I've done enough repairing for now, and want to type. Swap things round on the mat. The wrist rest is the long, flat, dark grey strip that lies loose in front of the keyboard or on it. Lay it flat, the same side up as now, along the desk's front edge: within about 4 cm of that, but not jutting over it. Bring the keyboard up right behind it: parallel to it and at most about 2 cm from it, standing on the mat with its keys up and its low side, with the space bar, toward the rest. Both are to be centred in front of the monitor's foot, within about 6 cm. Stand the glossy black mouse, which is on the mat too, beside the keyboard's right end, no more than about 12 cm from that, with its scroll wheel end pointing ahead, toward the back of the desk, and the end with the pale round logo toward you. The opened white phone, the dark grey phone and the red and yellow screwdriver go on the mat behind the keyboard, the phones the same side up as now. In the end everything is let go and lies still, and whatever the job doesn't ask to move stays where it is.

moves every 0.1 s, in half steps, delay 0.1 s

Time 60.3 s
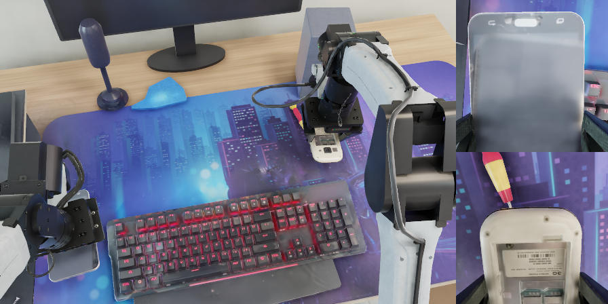C555 R547682378496600504600504508062 L436667321486594531595504530077

R373486492516482503500 L567482666510510502500
R396506500518490503500 L567484666510512502500
R442512506514500502500 L562510647510510502500
R473510514514506502500 L557534629508510501500
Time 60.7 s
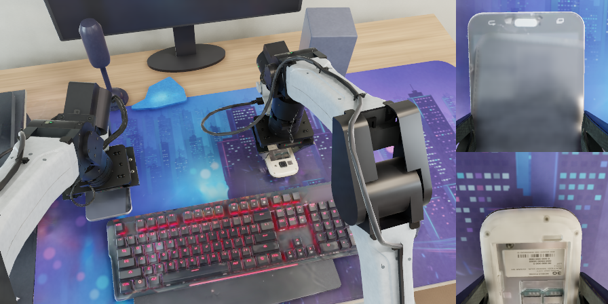C555 R527686374495600503597504522062 L445668344488594532597504523077

R492510521512508502500 L543562593508506501500
R499512518510506502500 L533574571508504501500
R499502520510506502500 L522560540508502501500
R499496518508506499500 L516546527506500501500
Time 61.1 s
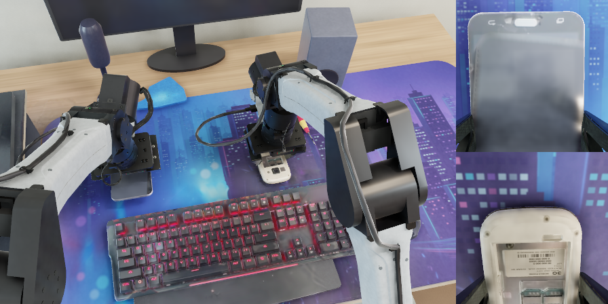C555 R523691373494600505597505522062 L451681360490594533598504519077

R499490518508506499500 L513532517506500501500
R499490518508506499500 L511538508
R499490518508506501500 L512532502
R499490518508506501500 L512522502
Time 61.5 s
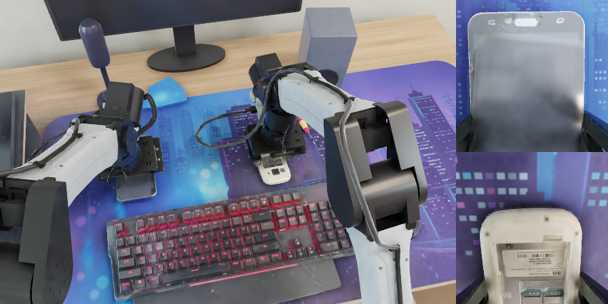C555 R523692373494600506597505522062 L452686362490593535598504519077

R500490514506504501500 L511508504
R500490512 L511504508
R500490510 L511504506
R498490510 L511504508
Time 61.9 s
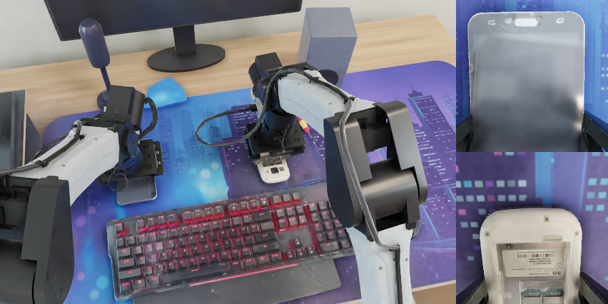C555 R523692374494600507598505520062 L452687362490594534598504518077

R498492510 L510506504
R501492508 L504506501
R501492508
R501492506
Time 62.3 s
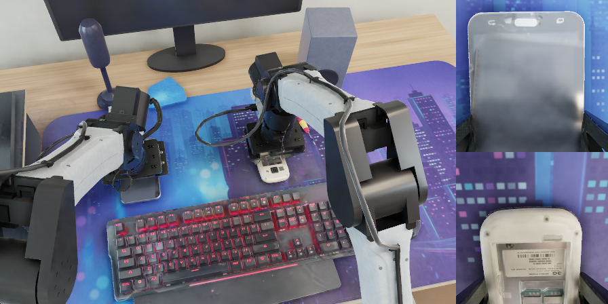C555 R523692374493600507598505520062 L453688363490593535598504518077

R499492506
R499492506
R499492506
R499494504
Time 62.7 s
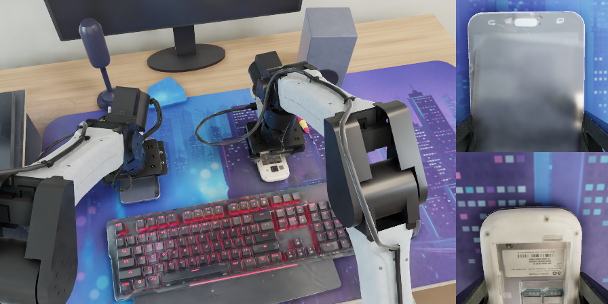C555 R523691375494599508598505520062 L453688363489593535598504519077

hold
hold
hold
R500498498500500500522 L500498500500500500522
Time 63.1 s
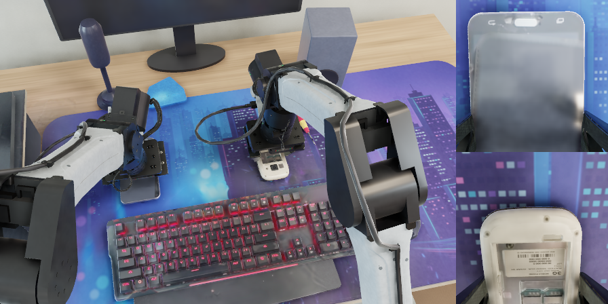C555 R523691375494599509598505520062 L453688363489593535598504519077

R500498498500500500522 L500498500500500500522
R500498498500500500512 L500500500500500500513
hold
R498468510504500501500 L500468510504500499500
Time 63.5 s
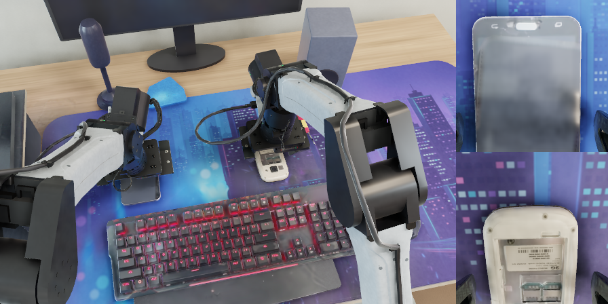C555 R523691375494599509598505520083 L453688363489593535598504519098

R494440521510500502500 L502438523510500500500
R504388511510500502500 L497382508510500500500
R520352491508500501500 L491332494513500498500
R550342460515500505500 L474312453516500499500
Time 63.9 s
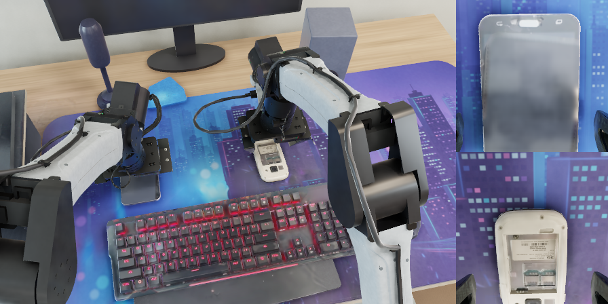C555 R523682376494599509598504520083 L453683360488594531598506519098

R577348442525500506500 L462310428521500497500
R605378408522498504508 L448340390514502498500
R612408393516496503508 L438378366
R608430389514494502507 L439400358
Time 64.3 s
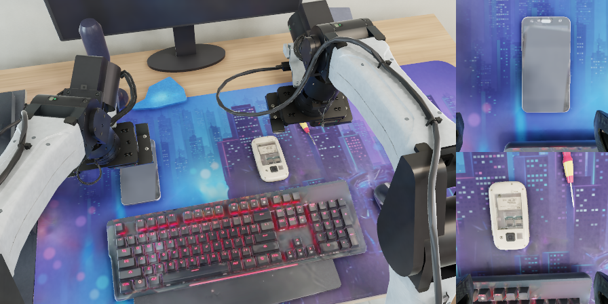C555 R536654366492597524598504518088 L447656347488592537598505520098

R602434388512492502500 L445402359500504498500
R594434390511490504505 L450402366502506498500
R585438393509488506500 L455406373502506498500
R561460415505486505500 L466428401503508496500
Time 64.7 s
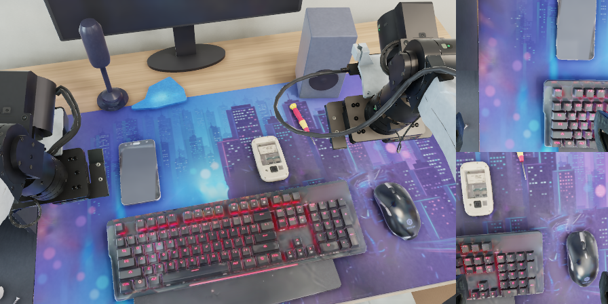C555 R556638349493593535599501515096 L437640322486593535597506522098

R537480437503484507500 L478446427505508497500
R510506465497484508500 L492466464505510497500
R495520481493486507500 L499476484505508497500
R486526489490488509500 L503482494505506497500
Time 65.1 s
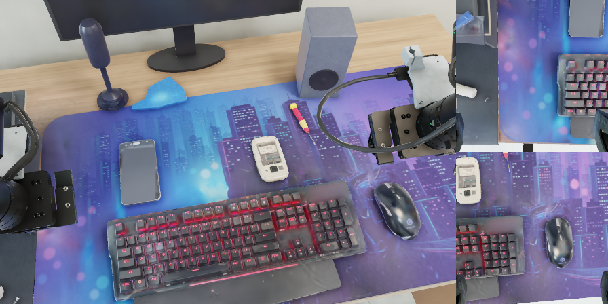C555 R565630341493591541599500517096 L433634311486593534598506521098

R488528490490492509500 L503482496505506497500
R488526490491494507500 L503482496505504497500
R490526490491496507500 L503482496505504497500
R493520493493496505500 L502482498507502497500
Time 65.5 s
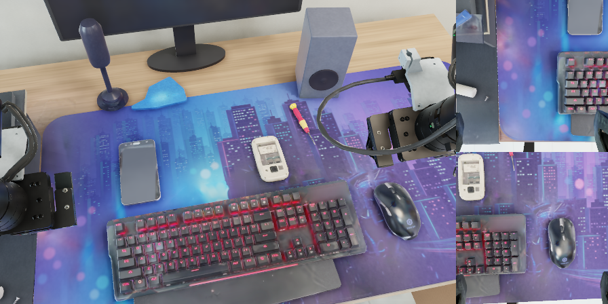C555 R564631340491591539598501520096 L433634311487593534598506520098

R495514495495498505500 L502484498506502499500
R496510497 L500490498
R498506500 L500496500
hold
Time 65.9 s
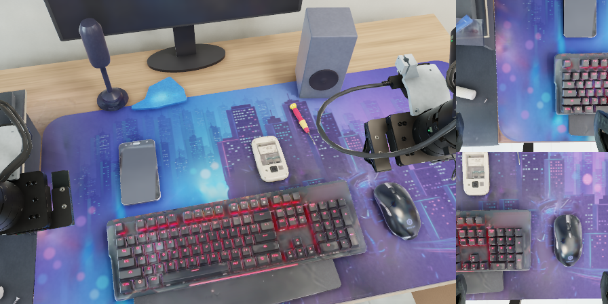C555 R563633339488592537598504521096 L433632310489592537598505519098

hold
hold
hold
hold
hold
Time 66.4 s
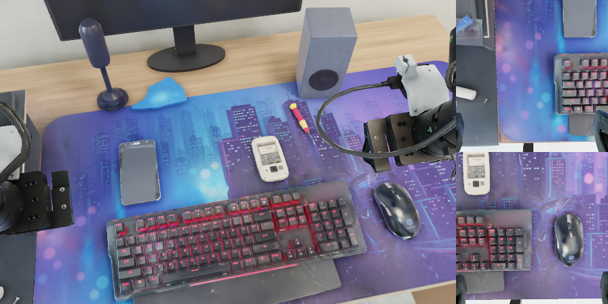C555 R563633339488592537598504521096 L433632310489592537598505519098

hold
hold
hold
hold
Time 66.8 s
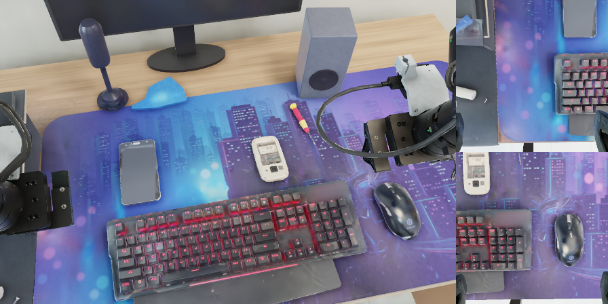C555 R563634339488592537598505521096 L433632310489592537598505519098

hold
hold
hold
